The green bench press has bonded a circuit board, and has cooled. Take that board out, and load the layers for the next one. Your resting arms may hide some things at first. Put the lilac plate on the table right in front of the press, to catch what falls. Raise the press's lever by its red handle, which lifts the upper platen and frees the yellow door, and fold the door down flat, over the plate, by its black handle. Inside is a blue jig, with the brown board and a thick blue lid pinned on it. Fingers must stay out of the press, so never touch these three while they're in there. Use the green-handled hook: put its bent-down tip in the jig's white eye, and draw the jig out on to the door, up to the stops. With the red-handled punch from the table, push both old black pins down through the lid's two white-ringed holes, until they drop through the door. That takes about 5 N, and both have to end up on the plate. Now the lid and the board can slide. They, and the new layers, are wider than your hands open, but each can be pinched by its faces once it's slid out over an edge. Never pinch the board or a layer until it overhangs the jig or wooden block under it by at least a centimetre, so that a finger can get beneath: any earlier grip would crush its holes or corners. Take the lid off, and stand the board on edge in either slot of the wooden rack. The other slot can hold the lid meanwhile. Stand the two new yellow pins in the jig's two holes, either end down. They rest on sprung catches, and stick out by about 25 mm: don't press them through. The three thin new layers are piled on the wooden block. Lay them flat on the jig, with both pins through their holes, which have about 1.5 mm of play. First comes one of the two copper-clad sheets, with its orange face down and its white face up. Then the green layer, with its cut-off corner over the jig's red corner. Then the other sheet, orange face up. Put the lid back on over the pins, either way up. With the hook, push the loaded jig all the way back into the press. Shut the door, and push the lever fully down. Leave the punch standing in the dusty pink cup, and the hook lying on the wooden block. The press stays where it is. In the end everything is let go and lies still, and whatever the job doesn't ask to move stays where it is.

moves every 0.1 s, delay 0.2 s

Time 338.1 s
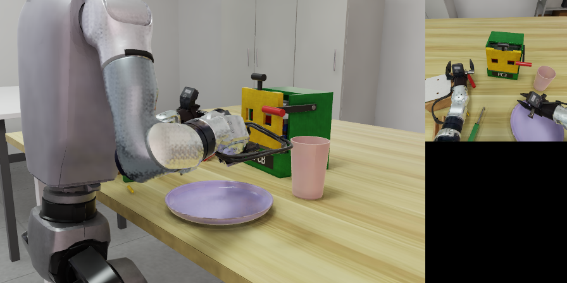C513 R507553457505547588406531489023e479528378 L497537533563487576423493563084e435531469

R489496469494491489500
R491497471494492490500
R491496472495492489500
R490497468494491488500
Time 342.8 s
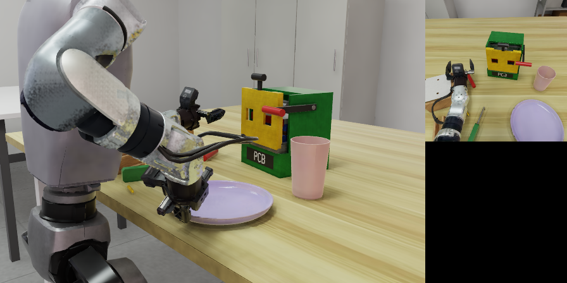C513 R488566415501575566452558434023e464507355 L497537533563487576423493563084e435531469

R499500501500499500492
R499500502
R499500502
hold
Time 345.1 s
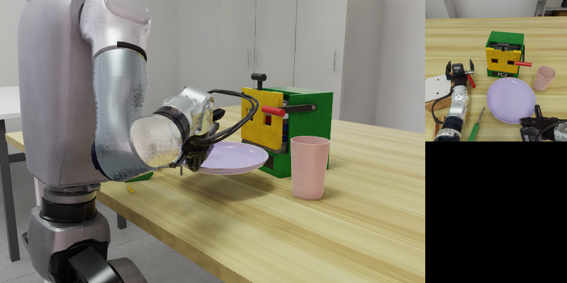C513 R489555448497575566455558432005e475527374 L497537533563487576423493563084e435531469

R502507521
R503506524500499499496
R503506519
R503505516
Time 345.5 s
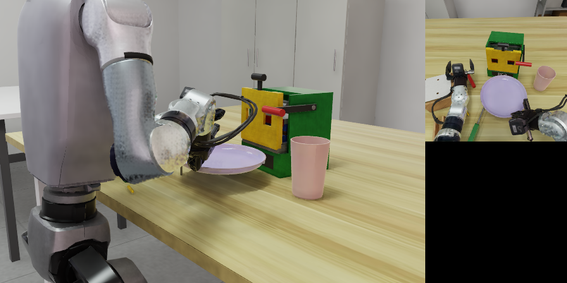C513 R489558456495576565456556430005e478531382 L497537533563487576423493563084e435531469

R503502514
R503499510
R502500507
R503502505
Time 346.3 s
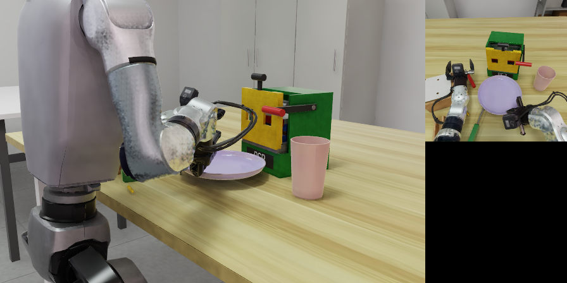C513 R490563461495577563456555429005e480532388 L497537533563487576423493563084e435531469

R501498504
R501496504
R501496504
R501495504
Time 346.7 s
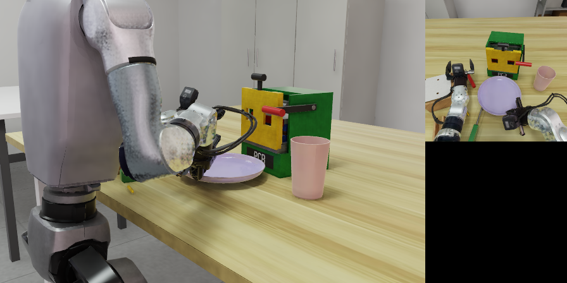C513 R490564461495577563457556429005e480532388 L497537533563487576423493563084e435531469

R501496504
R501496504
R501497503
R501498502
R500498501
hold
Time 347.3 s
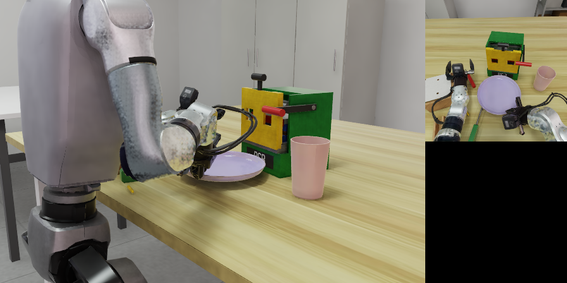C513 R490564461495577564457557430005e480532388 L497537533563487576423493563084e435531469

hold
hold
hold
R499504499498500500496
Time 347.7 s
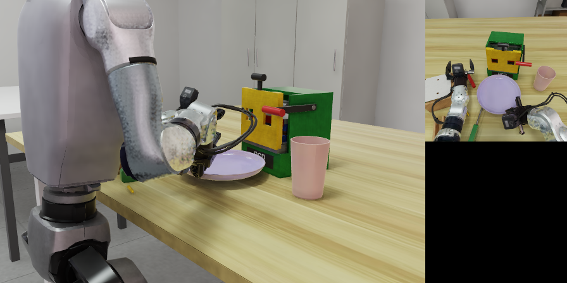C513 R490563462495576565458557430005e480532388 L497537533563487576423493563084e435531469

R499506499497500499496
R499506499497501499496
R499507499497501499496
R499508499
R499509498
R500510498
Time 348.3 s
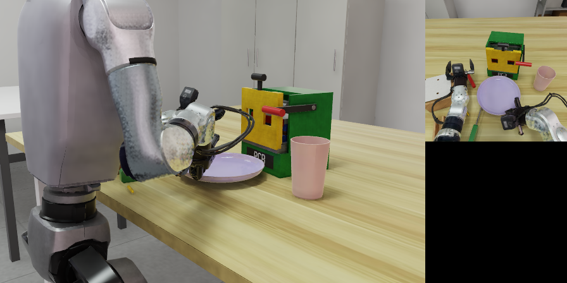C513 R490565462496578563458556429005e480532388 L497537533563487576423493563084e435531469

R500509499
R500509499
R500507498
R500500500500500500496
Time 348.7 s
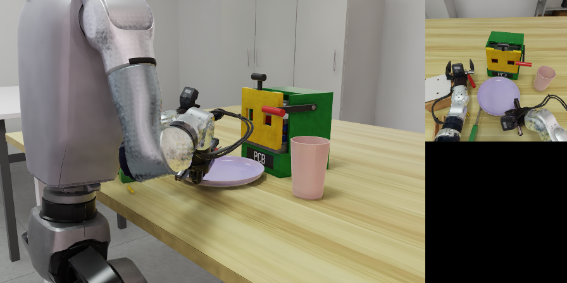C513 R490567462497578563458556429005e479532389 L497537533563487576423493563084e435531469

R500500500
hold
hold
hold
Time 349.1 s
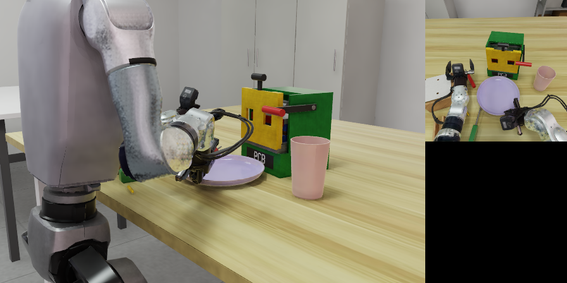C513 R490567463497577564458557429005e479532389 L497537533563487576423493563084e435531469

R501501499500500500520
R501501499500500500520
R501489489500500500513
R501477479
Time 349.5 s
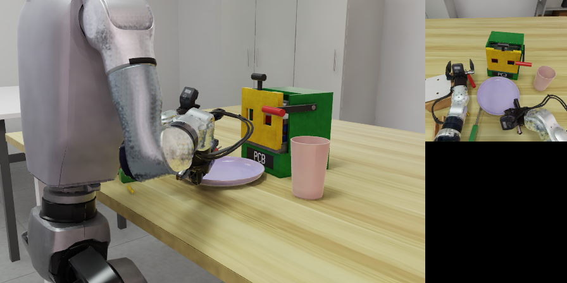C513 R490567463497577564458557429016e479532388 L497537533563487576423493563084e435531469

R496473479507496502500
R491476486515492503500
R488483492519489505500
R486485496521488505500
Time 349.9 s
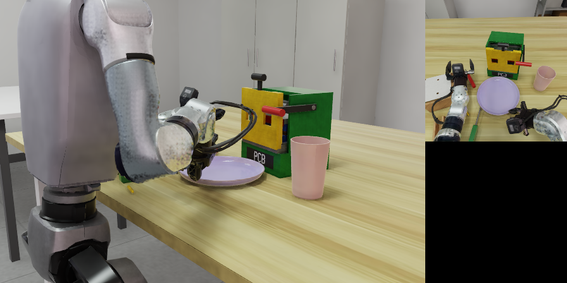C513 R490561456496575566460559430023e479530382 L497537533563487576423493563084e435531469

R486488497521488506500
R486490496520488506500
R487490495520488506500
R487491494520488506500
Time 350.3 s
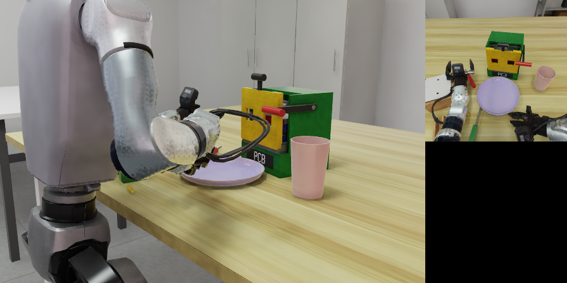C513 R486556455482557580466573441023e480526375 L497537533563487576423493563084e435531469

R487490494520488506477
R487490494519488507477
R486488493517488508490
R486484493516488511500
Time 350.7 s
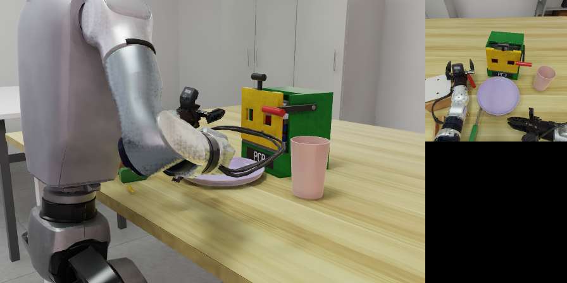C513 R481552454467534588469584456005e483525374 L497537533563487576423493563084e435531469

R487474497512491516500
R488467500507493520500
R496461503501497523500
R502460505497500524500
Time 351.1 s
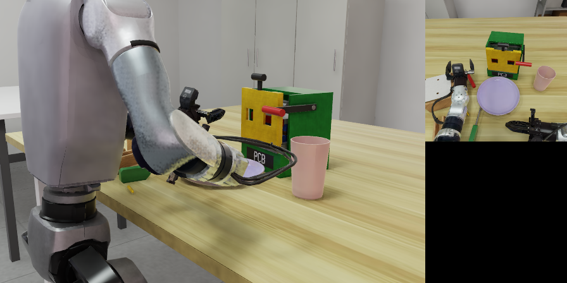C513 R477546453452513587463587467000e487525377 L497537533563487576423493563084e435531469

R514465504496503525500
R522469503497505525500
R533477500499507524500
R539483499500509524500
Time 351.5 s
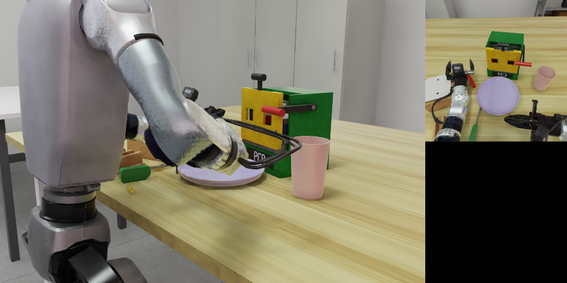C513 R478533455449502586442573464000e491521376 L497537533563487576423493563084e435531469

R531490498500508516500
R533494497500509514500
R538496497500510514500
R536498497500510512500
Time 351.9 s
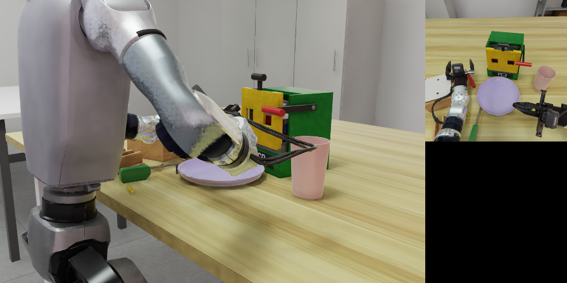C513 R488528455457491590424557469000e494519376 L497537533563487576423493563084e435531469

R538500497500511511500
R541502497500513511500
R540503498500513510500
R541505498499514510500
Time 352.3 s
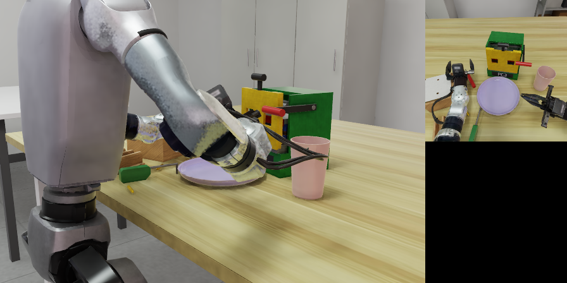C513 R499528454469486594413545478000e495519377 L497537533563487576423493563084e435531469

R544506498499516511500
R537505498499514509500
R533505498499516508500
R533506499499519508500
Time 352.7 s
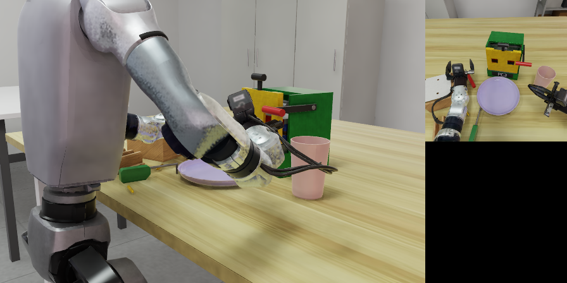C513 R512530455485484598406533491000e495520379 L497537533563487576423493563084e435531469

R530507501499522509500
R523508502498522509500
R515507502498522508500
R511506503499522507500
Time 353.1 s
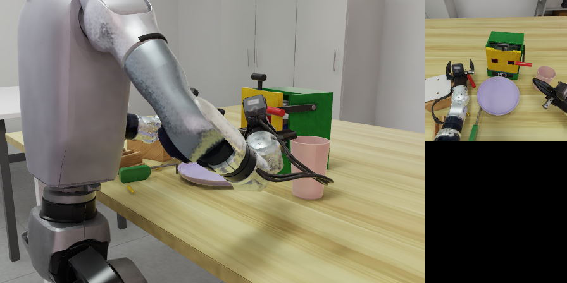C513 R521533455509484598403521513000e493522379 L497537533563487576423493563084e435531469

R506505504499522507500
R504505505499523506500
R502505504498523506500
R501506504498522506500
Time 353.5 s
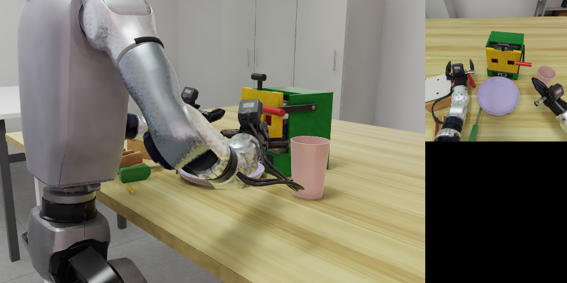C513 R524535457537488592408511538000e489524378 L497537533563487576423493563084e435531469

R500507504498521506500
R500507504498522506500
R500507504497522506500
R500508503497522506500
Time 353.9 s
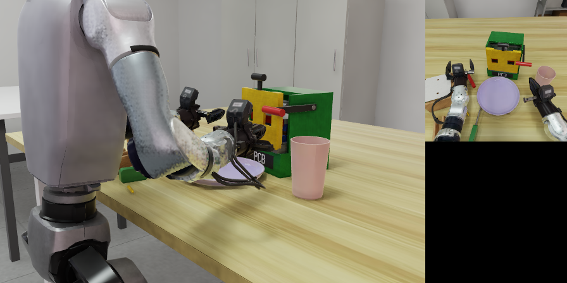C513 R524537459561493579421503562000e484528381 L497537533563487576423493563084e435531469

R505504506497514504500
R509500507497507501500
R512499506498503500500
R511501505499503501500
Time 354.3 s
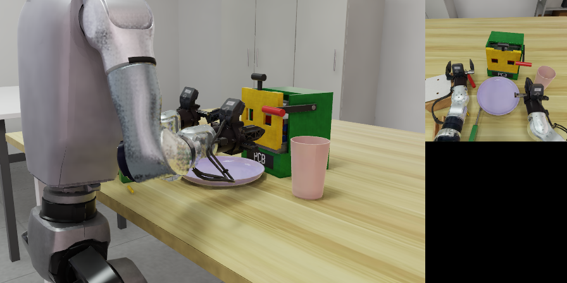C513 R524538462577499564436499577000e479532388 L497537533563487576423493563084e435531469

R509501504
R508501504499502500500
R508500503
R508500504499502501500
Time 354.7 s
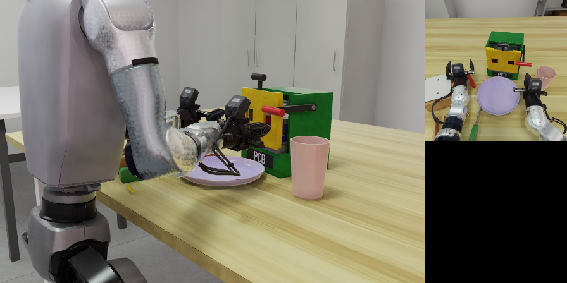C513 R528538464579500562438501579000e481532391 L497537533563487576423493563084e435531469

R506500503
R504501501
R502500500
R502500499
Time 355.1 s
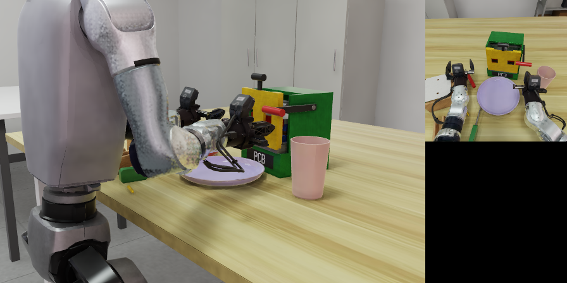C513 R530538465580501561439501580000e482532393 L497537533563487576423493563084e435531469

hold
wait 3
R510497507
R519495513
R517491511
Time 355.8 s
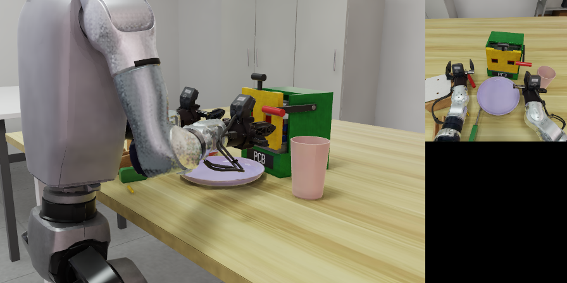C513 R531537466580501560440501580000e482532394 L497537533563487576423493563084e435531469

R510489505499501500500
R505477503502500498500
R505465503504500494500
R509454505508500491500
